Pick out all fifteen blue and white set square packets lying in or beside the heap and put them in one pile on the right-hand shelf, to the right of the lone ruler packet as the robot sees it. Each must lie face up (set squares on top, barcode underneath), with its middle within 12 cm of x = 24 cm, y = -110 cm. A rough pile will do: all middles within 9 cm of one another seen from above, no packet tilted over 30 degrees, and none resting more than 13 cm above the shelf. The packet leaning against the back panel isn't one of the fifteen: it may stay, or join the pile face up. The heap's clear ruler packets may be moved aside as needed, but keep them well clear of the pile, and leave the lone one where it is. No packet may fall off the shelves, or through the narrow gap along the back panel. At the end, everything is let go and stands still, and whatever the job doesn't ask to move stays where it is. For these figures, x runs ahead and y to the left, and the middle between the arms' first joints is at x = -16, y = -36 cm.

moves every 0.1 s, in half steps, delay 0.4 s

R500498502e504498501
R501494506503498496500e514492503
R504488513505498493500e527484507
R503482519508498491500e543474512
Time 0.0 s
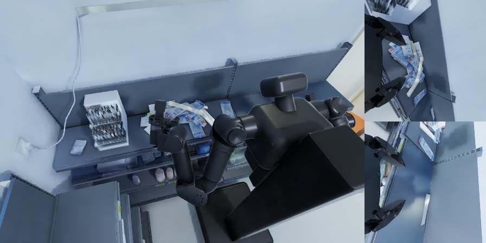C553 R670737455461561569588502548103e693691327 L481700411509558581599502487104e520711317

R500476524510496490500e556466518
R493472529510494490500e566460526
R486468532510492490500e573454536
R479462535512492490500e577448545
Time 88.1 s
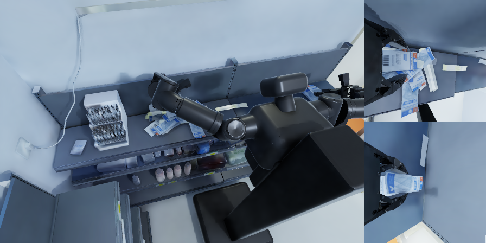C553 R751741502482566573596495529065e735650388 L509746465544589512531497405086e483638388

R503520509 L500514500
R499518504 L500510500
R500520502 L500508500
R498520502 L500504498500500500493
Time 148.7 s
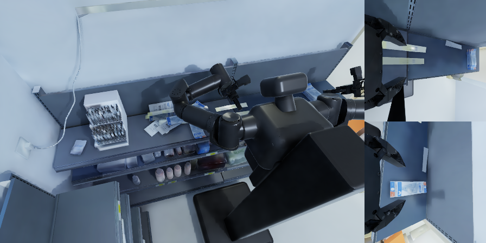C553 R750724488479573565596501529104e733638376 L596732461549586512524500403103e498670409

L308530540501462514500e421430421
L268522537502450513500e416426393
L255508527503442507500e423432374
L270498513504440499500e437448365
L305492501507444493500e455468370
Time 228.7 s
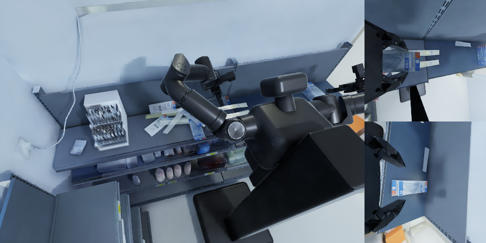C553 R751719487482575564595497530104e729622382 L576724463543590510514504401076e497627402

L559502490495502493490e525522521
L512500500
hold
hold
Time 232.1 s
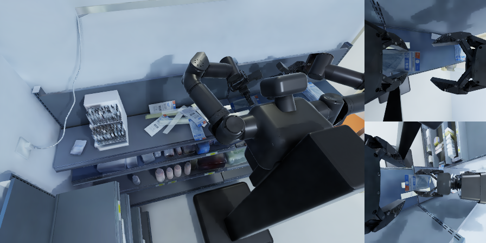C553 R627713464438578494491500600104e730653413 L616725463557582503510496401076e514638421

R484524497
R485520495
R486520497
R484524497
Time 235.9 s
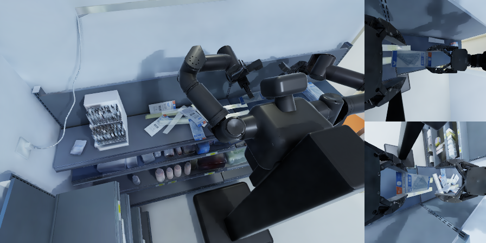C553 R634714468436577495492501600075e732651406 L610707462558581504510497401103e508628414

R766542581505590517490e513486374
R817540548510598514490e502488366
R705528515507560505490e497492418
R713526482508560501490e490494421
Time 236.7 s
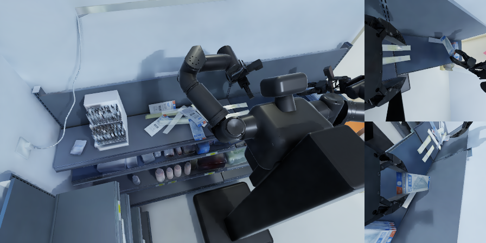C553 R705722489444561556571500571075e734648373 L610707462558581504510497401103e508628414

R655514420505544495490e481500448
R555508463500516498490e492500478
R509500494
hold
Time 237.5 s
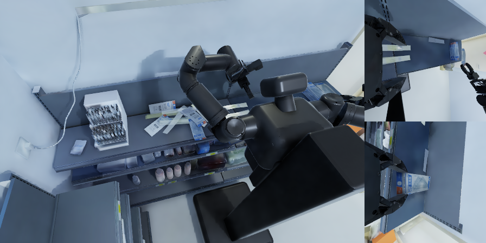C553 R756725472480556580596494529075e730647356 L610707462558581504510497401103e507629414

L442516540504484491500e446542474
L409528553504476487500e425562456
L383544552505472485500e414574438
L360560546503468486500e413580421
L342578528502466490500e417582408
L338586509501466494500e429574398
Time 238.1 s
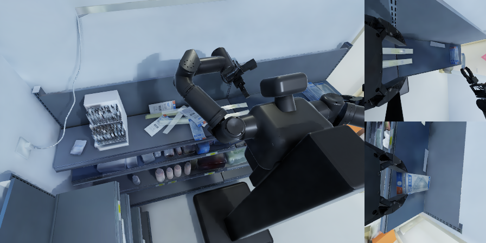C553 R756725472480556580596493529075e730647356 L600710468561579511519500402103e499635408

L346588488498468498500e444562396
L362580475498474500500e458548405
L394564470498480502500e472534422
L433540478498486502500e485520450
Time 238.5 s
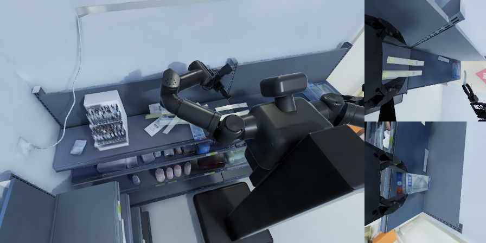C553 R756725472480556580596493529075e730647356 L570723476561574528539502408103e485649393

L475516489e494508479
L494502499
hold
hold
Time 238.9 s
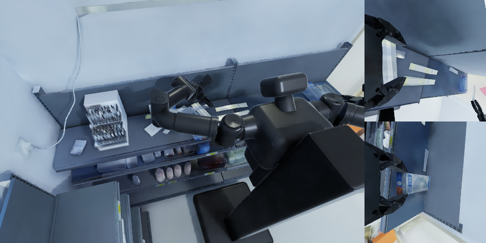C553 R756725472480556580596493528075e730647356 L548736471555575535552501415103e478656379

hold
R500506510 L499508504500504502460
R500512520 L501518506497506504460
R499516526 L503526509495506505460
R501516527 L503528509495508505470
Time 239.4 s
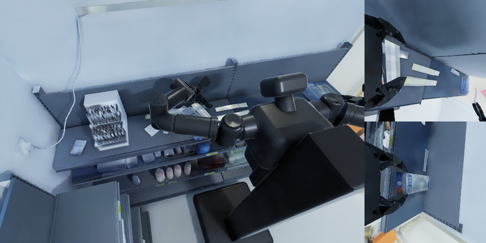C553 R756725472480556580596493528075e730648357 L548737471555575536553501415103e478657378

R501516527 L501528506497508506484
R500514524 L501526506497506506492
R500514524 L503524509497504504500
R502514525 L499520514498504502500
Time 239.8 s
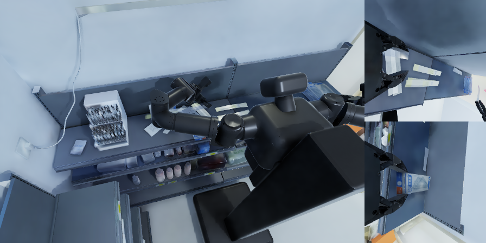C553 R757728476480556580596493528075e731649360 L547741473554578531549501413059e479658381

R502514523 L497520514
R500514520 L497518514498502502500
R501510516 L501516508
R499508514 L500512510
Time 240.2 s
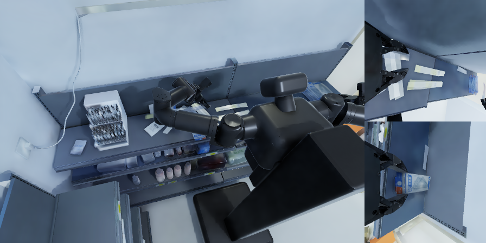C553 R757731481480556580596493528075e733652365 L547745475553580529546501411051e480659386

R499508514 L498512512
R500510512 L498512512
R500508512 L500512510
R500508510 L501510508
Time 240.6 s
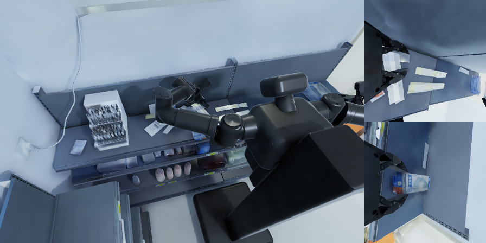C553 R757733484480556580596493528075e734653368 L546748477553580528546501411051e482659388

R498506510 L499510506
R501506508 L499508506
R501504506 L499508504
R499506504 L502506502
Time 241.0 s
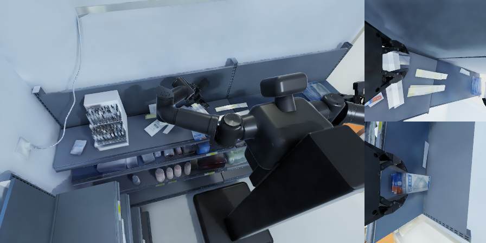C553 R757735486480556580596493528075e734655370 L546750479553580528546501411051e483660390

R499506504 L502508500
R499508504 L502508500
R499506504 L502508500
R499506504 L502506500
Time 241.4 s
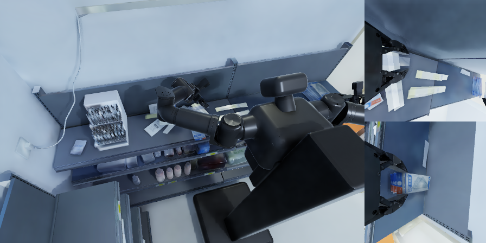C553 R757736487480556580596493528075e734655372 L545751480553580528546501411051e483661391

R499504504 L500506500
R499504504 L500506502
R500504502 L500506502
R500504502 L502504500
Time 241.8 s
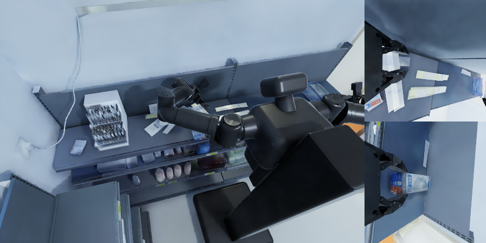C553 R757737487480556580596493528075e734656372 L545752480553580527545500411051e483661391

R500504502
R499504504
R500504502
R500504502
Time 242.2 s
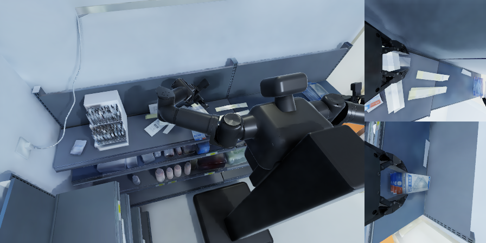C553 R757738487480556580596493528075e734656373 L545753480553580527546500411051e483662391

R500504502
R500504502
R500504502
hold
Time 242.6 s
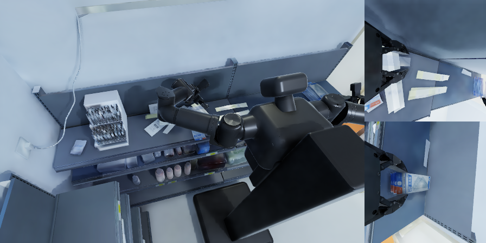C553 R757739487480556580596493528075e735657373 L545753480553580527545500411051e483662391

hold
hold
hold
L500502502
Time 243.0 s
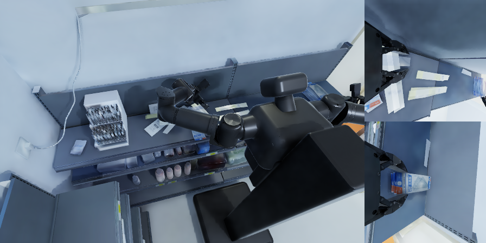C553 R757740488480556580596493528075e735657374 L545753480553580527545500411051e483662392

L500504500
L500506500
L500506500
L500506500
L500506500
L500506500
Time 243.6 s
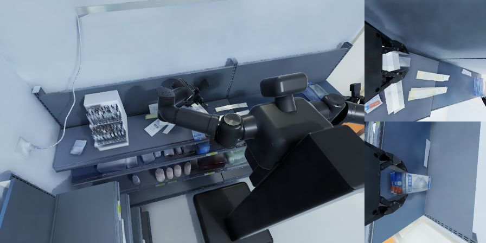C553 R757740488480556580596493528075e735657374 L545753480553580527545500411051e484662392

L500506500
L500506500
L500504500
L500504500
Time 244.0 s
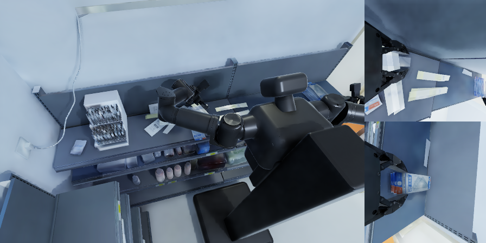C553 R757740488480556580596493528075e735657374 L545755480553580527545500411051e484663392

L500506500
L500506500
L500506500
L500500500
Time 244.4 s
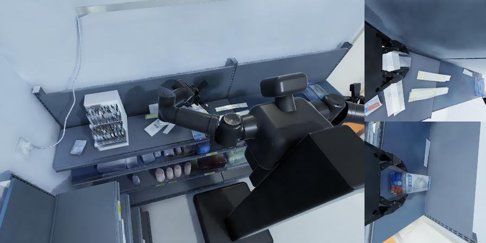C553 R757740488480556580596493528075e735657374 L545755480553580527545500411051e484663392

L500500500
hold
hold
L503500496500500500494
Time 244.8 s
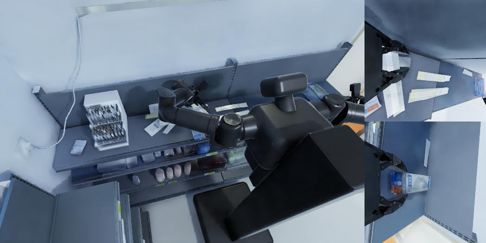C553 R757740488480556580596493528075e735657374 L546756481553580528545501411051e484663392

L505500495500500500494
L503500492500500500490
L499500492500500500493
R500498500500500500529 L497502491500500500474
R500498500500500500529 L497502491500498500477
R500496500500500500524 L497502495498498502483
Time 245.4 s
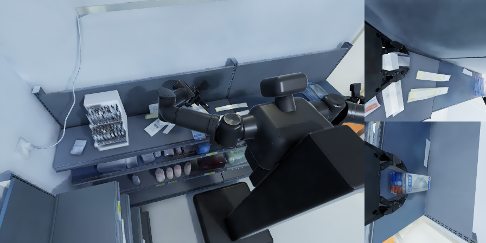C553 R757740488480556580596493528075e735657374 L547756480553580528545501411045e484663392

R500496498500500500511 L497504495498500502483
R498488498 L498494498498500500483
R498482498 L498484498
R496464497 L499464496
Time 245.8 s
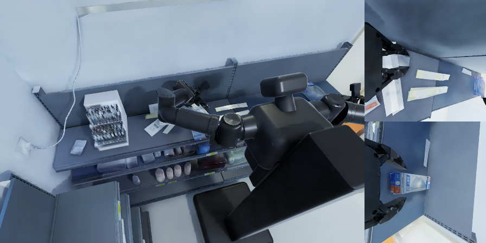C553 R758739488480556581596493528103e735657374 L547755479553580528545501411036e484663391

R495452493 L499446496
R491436472 L505430474
R487428451 L511422453
R486426434 L513418437
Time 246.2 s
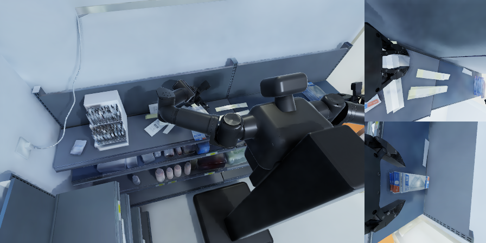C553 R758735488480556581596493528104e734655371 L547753478553580527545500411036e483661390

R484426430 L514418433
R490458455 L507448461
R497486485 L499476492
R494500499 L496496501
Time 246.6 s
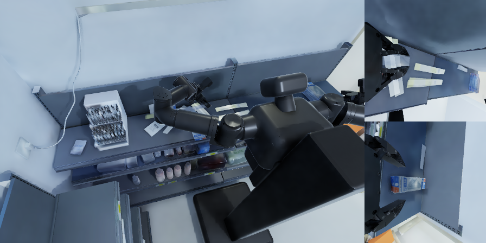C553 R755720478480555581596493528104e731648360 L550738467553580526545499411036e479656382

R496500499
R496500499
R496500499
hold
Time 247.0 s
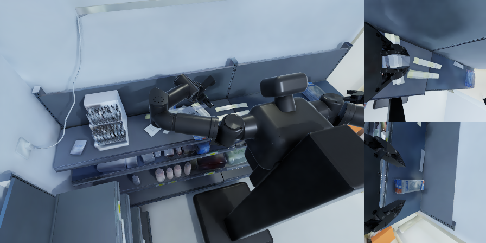C553 R755716474480555581596493528104e729644354 L551734464553580527545500411036e477654377

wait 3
L509502504e503500509
L534506514502504500490e510500532
L573514525502506500490e523504565
L610524530502510500490e536508592
L642530526500512498490e553514609
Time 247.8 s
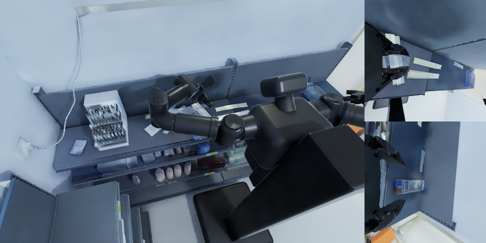C553 R755716474480556581596493528104e729644354 L550733465553580528546500411036e478654380

L665532518501512496490e568520616
L680532506499514496490e583526615
L687530491499514496490e592530606
L679526480499512496490e595532591
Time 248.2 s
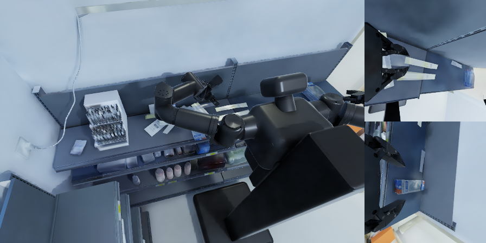C553 R755716474480556581596493528104e729644354 L569737471554579527542502409036e485656393

L658520468497512495490e587530571
L624514468499508496490e570524549
L577510477499506496490e546516529
L535504488e520508512
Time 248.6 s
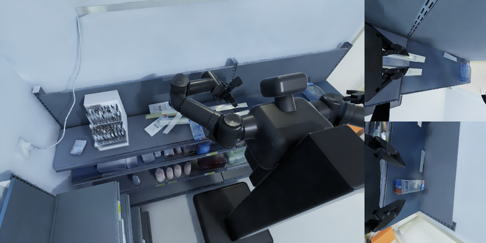C553 R755716474480556581596493528104e729644354 L603742472558578524536502407036e499660412

L509504497
L504502499
hold
hold
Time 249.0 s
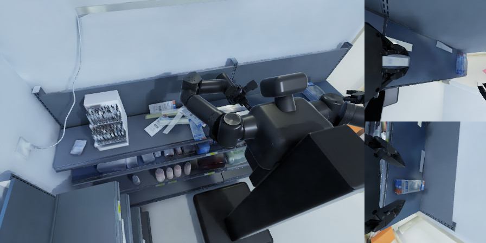C553 R755716474480556581596493528104e729644354 L620743467561577521532500405036e510663420

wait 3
L500512500
L500524500
L499532496
L501528496
L501526496
L500524498
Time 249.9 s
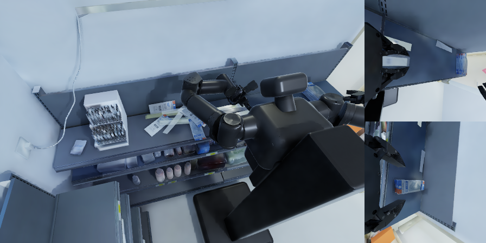C553 R755716474480556581596493528104e729644354 L620746468561576521532500405036e511665420

L501524496
L500514498500500502523
L500504498500500502523
L498498500500498500520
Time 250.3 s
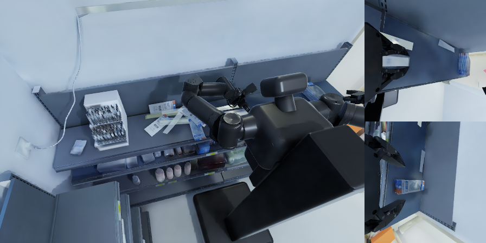C553 R755716474480556581596493528104e729644354 L620751468561576521532500405036e511667420

L498496502500498500508
L498488500
L496482499
L494462501502500500540
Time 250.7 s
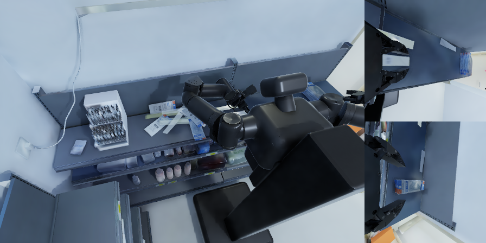C553 R755716474480556581596493528104e729644354 L621752467561577521532500405056e512668420

L491450503502500500540
L477434502502500500536
L462426497502500500518
L448422497502498500507
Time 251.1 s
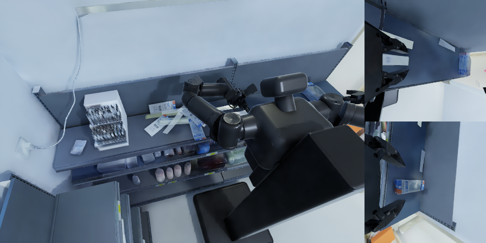C553 R755716474480556581596493528104e729644354 L621749466561577520532499405066e511666420

L444424494
L464454499
L485482503
L496500499
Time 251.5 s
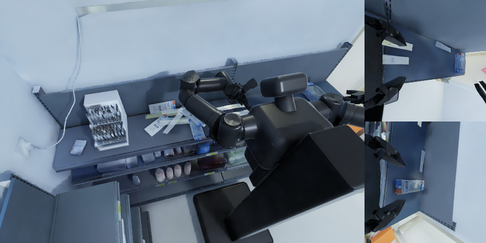C553 R755716474480556581596493528104e729644354 L615735465561576520532499405103e506659418

L496500497
hold
hold
hold
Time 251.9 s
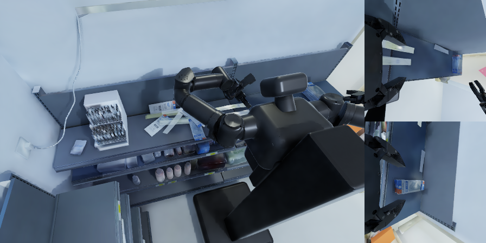C553 R755716474480556581596493528104e729644354 L611729465561576521532500405103e501655414

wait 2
L500500502e500498500
L499496504499494496500e496494497
L496492509499484492500e490488490
L487488516500474490500e482482485
L478484522498466487500e479478480
L461482534498456487500e476474475
L441486544496446487500e473472471
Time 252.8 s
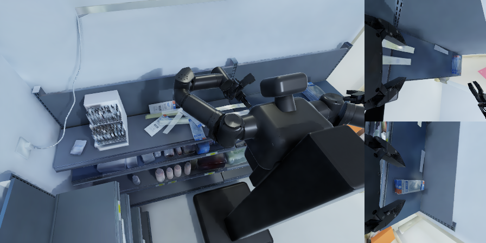C553 R755716474480556581596493528104e729644354 L611728466562575524538499407103e500653413

L416492550494436489500e470472466
L383502550489426494500e470472462
L356510543484420497500e469474458
L332520528484416501500e469476456
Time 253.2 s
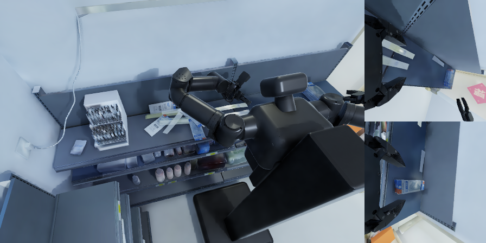C553 R754716474480556581596493528104e729644354 L604725472559569542564491424103e495649409

L314530505479412504500e471478456
L309540475474414508500e475480457
L316540452472418511500e477484459
L332538429472424511500e481488462
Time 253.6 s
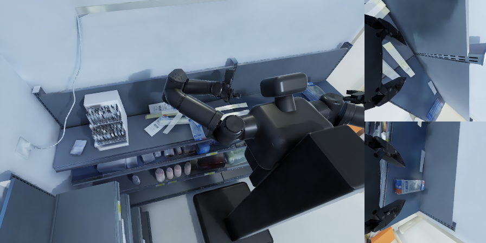C553 R754716474480556581596493528104e729644354 L576727481529574561595484474103e490644401

L359532417474434511500e484490467
L389526417476448510500e487492471
L423518433480462507500e490494478
L455508459489476504500e494498487
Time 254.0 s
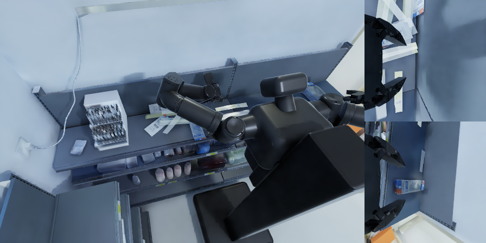C553 R754716474480556581596493528104e729644354 L538736472489586549593492536103e485641393

L482502485498490502500e497498493
L496500497
hold
hold
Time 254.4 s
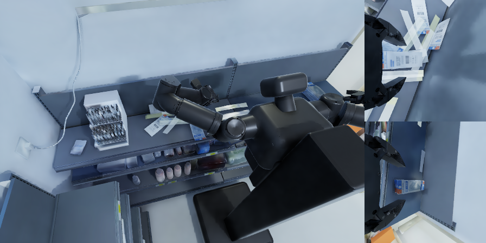C553 R754716474480556581596493528104e729644354 L521741458472591531579504561103e483640389

hold
L502510500502500498483
L504522499502500498483
L505532493502500498486
